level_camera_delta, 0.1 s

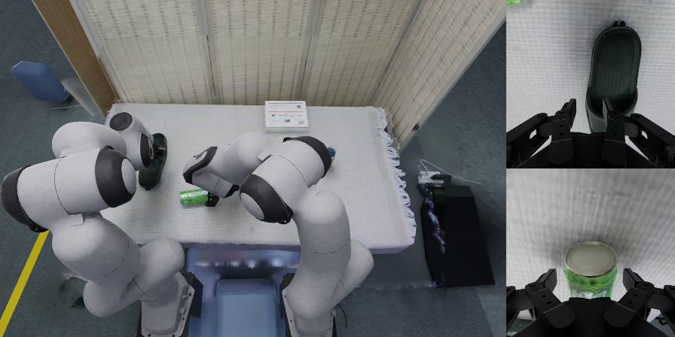R -184 1104 504, -42 90 -7, 17 0 -99, 85. L -392 1005 633, 0 97 24, -100 0 -3, 36. Camera 1131, 1 87 50, 100 -1 0

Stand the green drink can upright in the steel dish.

R500497499500500500500 L500500500500500500499
